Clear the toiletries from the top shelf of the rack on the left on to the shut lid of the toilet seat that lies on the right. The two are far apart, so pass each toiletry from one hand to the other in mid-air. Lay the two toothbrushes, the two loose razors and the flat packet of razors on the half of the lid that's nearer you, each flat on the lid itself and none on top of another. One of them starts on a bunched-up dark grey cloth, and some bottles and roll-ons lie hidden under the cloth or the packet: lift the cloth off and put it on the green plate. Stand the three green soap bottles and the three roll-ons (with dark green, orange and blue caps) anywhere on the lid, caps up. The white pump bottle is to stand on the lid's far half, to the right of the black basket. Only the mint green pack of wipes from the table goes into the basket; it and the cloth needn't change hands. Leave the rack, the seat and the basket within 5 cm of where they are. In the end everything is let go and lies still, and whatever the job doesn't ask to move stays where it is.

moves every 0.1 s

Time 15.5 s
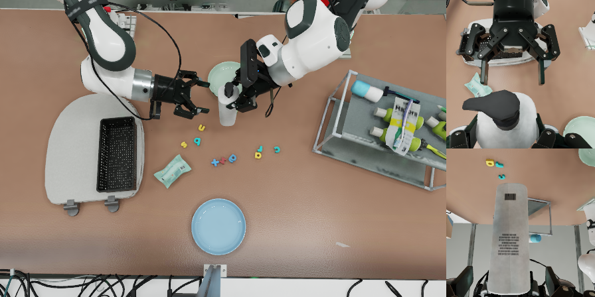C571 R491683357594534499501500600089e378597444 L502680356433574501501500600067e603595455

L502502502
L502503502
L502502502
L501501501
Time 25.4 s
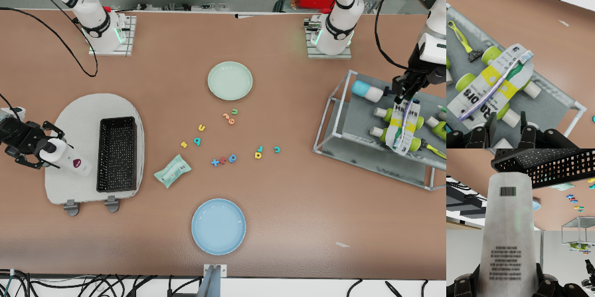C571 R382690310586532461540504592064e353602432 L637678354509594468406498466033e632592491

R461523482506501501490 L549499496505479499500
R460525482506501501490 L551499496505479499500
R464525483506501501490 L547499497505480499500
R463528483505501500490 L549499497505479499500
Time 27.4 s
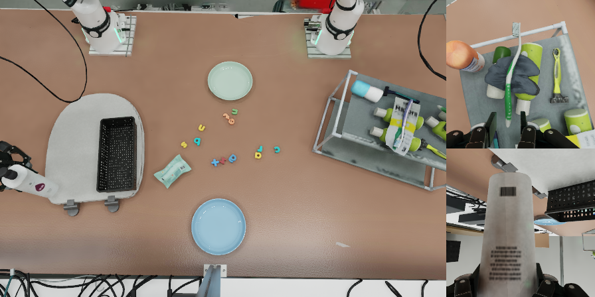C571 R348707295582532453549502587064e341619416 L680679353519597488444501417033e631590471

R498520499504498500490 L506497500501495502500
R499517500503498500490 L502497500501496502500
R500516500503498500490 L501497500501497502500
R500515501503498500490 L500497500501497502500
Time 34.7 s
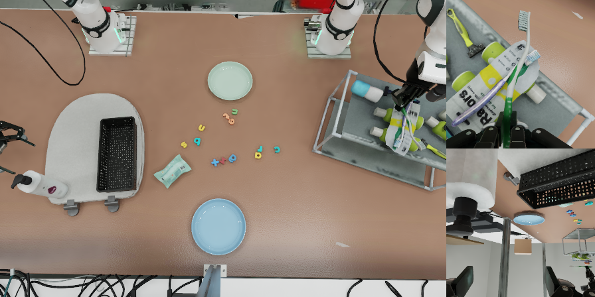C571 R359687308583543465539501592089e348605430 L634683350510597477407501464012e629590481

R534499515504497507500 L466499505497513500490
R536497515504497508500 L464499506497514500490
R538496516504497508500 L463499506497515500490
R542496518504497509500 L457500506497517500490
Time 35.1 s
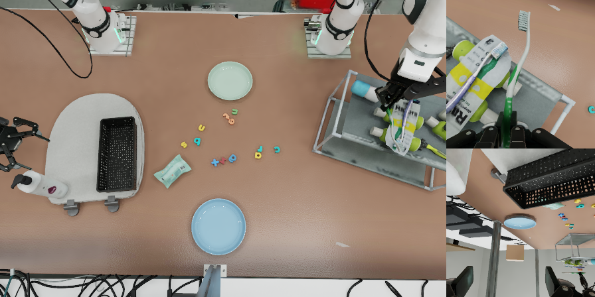C571 R371687311582549470534500594089e352602433 L623684350507596474403501477012e629590482

R534496515503498507500 L466499506498513500490
R535495515503497508500 L465500506498514500490
R536495516503497508500 L463499506498515500490
R540495517503496509500 L458500505497517500490
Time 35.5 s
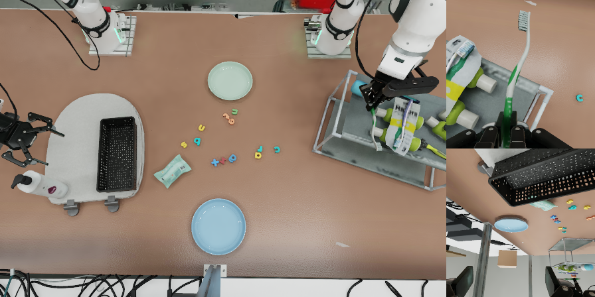C571 R382686314580554474530500595089e356599437 L612684350503596472400501491012e629590482

R532496514502498508500 L467500505497513500490
R534495514502498508500 L465501505498513500490
R536494516502497508500 L464501504498515501490
R540493517503496509500 L458501504498517501490
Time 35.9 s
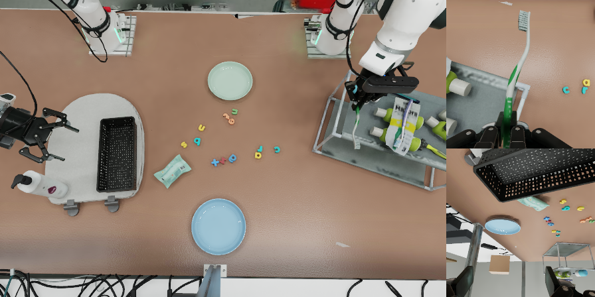C571 R393685318578558479526500597089e359597441 L601684351499595470400500505012e629590482

R531494514502498508500 L467502503498513500490
R533494513502498508460 L465503502498513500490
R535494514502497509460 L462504501498515500490
R539494516502496509460 L456505499498517500490
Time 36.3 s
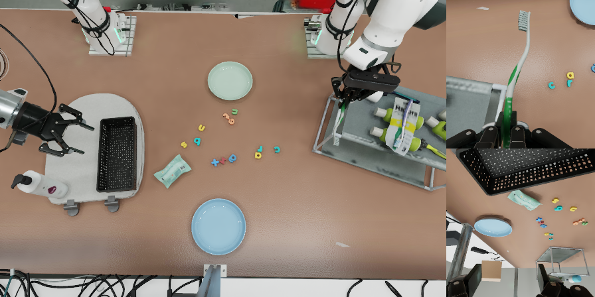C571 R404683321576563483521500598065e362596444 L591684352494595469402500519012e629590481

R531494513501498508468 L466506498499513500490
R533494513501498508483 L464507497499513500490
R534494514501498509492 L462507496499514500490
R538493515501497509500 L455506495498517500490
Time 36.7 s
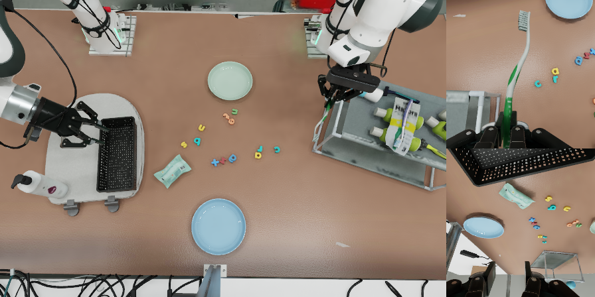C571 R415682325572568487517500598040e364595446 L580685353490594469405500532012e629590479

R530494512500498508500 L463504494499513500490
R532493512500497508500 L461504494499514500490
R533493512500497508500 L459504493499515500490
R538492513500497509500 L454504493499517500490
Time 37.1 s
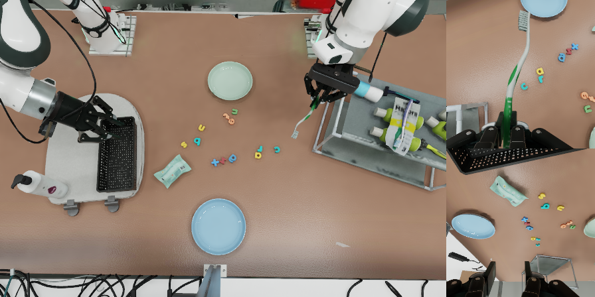C571 R426681329568572491513500599040e366594448 L569686353485594469411500545012e627590476

R531492509500498507500 L463504493499513500490
R534491508500498508500 L461505493499513500490
R535490508499497508500 L458505493499514501490
R540489508499497509500 L452505493499516501490
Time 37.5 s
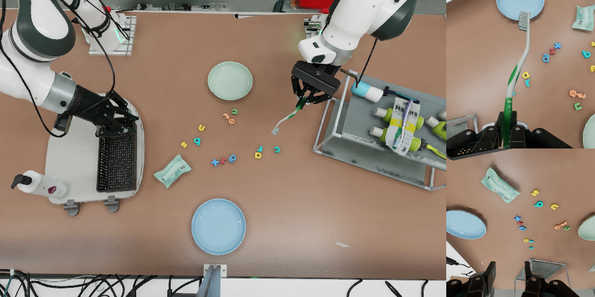C571 R436680333564577495508500600040e369594449 L559687353480594471418500557012e625590472

R532490505499498507500 L461504493499513500490
R534490505499497507500 L460505493499513500490
R536491505499497507500 L458505493499515501490
R541490505499496508500 L452505494499517501490
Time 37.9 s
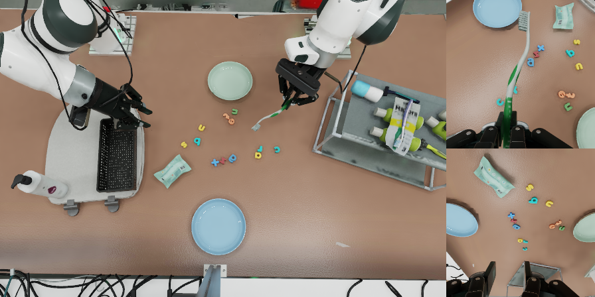C571 R446678337559581497504501600040e371594450 L548688353475593473426500567012e621590468

R534492502499498506500 L461504493499513501490
R538493501499497506500 L459505493499513501490
R539495500499497507500 L457505493499514501490
R545496500499496508500 L451505494499517501490
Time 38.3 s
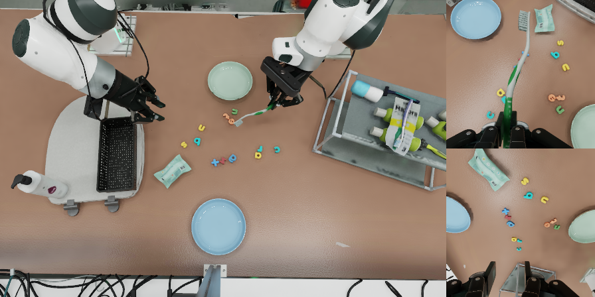C571 R456675341554584499500501600040e373594450 L537688353471593476436500577012e617591463

R538497498499497506500 L460505494499513501490
R541496498499497506500 L458505494499514501490
R541496499499497507500 L457506494499515501490
R546494500499496508500 L451505494499517501490
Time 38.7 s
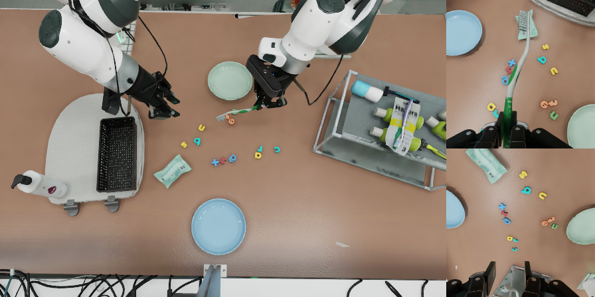C571 R467674343549587500495502600040e376596447 L526689353467592479448500585012e613592459

R539495500500497506500 L461505494500513501490
R541494501500497505500 L458506495500513501490
R541495500500496506500 L457506495501514501490
R543495501499496507500 L455505497501515501490
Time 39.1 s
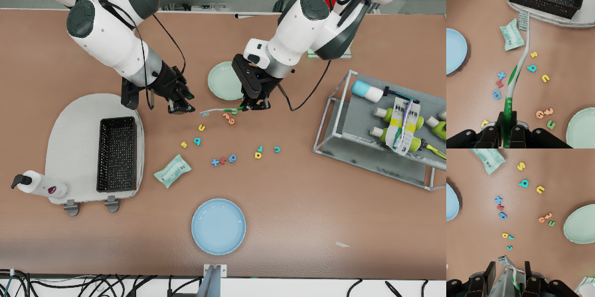C571 R478673347544590502491503600040e380598444 L515690353463591482459501591012e608594454

R539496500499497506500 L461505497501513501490
R535503498499498504500 L473504497501509500490
R527509496500499503500 L484504497502505500490
R522513494 L492503497502503500490
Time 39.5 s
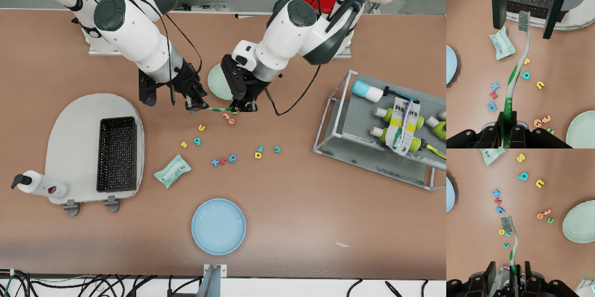C571 R486674349540592503488503599040e383600441 L507691352462591485466501594012e605596450

R519513494 L495501498502503500490
R518510494499500502500 L496501499
R517507494 L497502499
R517505494 L497502498
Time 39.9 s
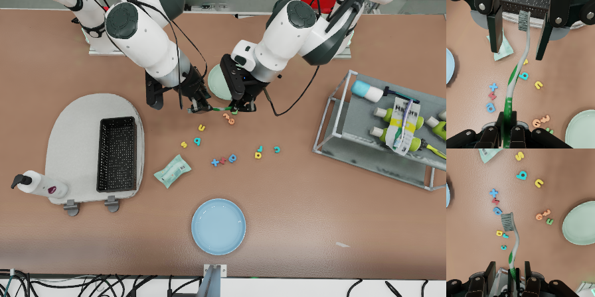C571 R489678349539592504487501599040e385602439 L507690352461591486468501595012e604596450

R517505494 L498502497
R516505494 L499502497
R516505493498500501500
R514503493
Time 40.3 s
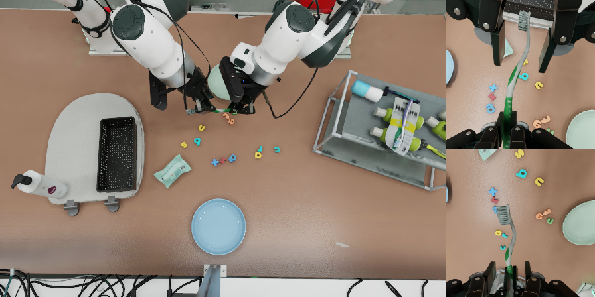C571 R491679350538592504486502599040e386602438 L506691351461591487469500595012e603597448

R512502492
R511500493 L501499502
R509500493 L501499502
R509499493 L501499502
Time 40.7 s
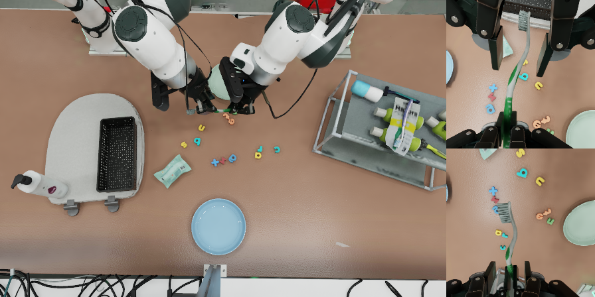C571 R492680349538592504486502599040e387603437 L506691351461591487469500595012e603597448

R509499493 L501499501
R509499494 L501499501
R507500496 L501499501
R504501497 L501499501
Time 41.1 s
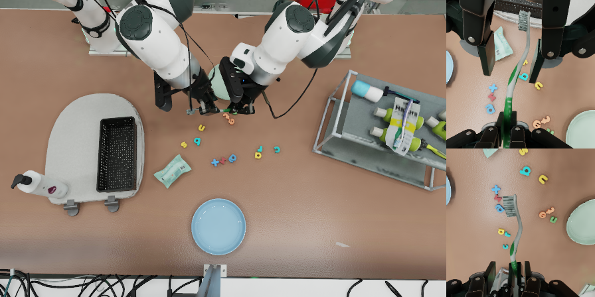C571 R494679348538593502486503599040e388604436 L506691351461591487469500595012e603597448

L501499501
L501499501
R498499501 L501499501
R498499501 L501499501
R498499501 L501499501
R498499501 L501499501
R498499501 L501499501
R498499501 L501499501
R498499501 L501499501
R498499501 L501499501
